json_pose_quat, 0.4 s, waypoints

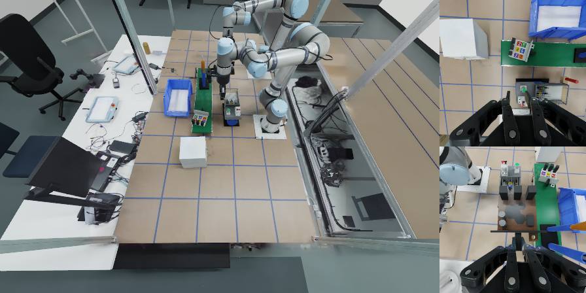R 374 -70 292, -3 34 -94, 100 8 0, 15. L 418 389 342, 0 0 -100, 5 -100 0, 38. Camera 461 1142 1032, -4 -49 -87, -100 0 5
{"right": {"position": [0.374, -0.070, 0.292], "rotation": [0.128, -0.670, -0.722, -0.118], "gripper": 0.015}, "left": {"position": [0.418, 0.389, 0.342], "rotation": [0.000, -1.000, -0.024, 0.002], "gripper": 0.038}}

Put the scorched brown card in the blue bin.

{"right": {"position": [0.436, -0.047, 0.405], "rotation": [0.129, -0.647, -0.742, -0.115], "gripper": 0.000}}
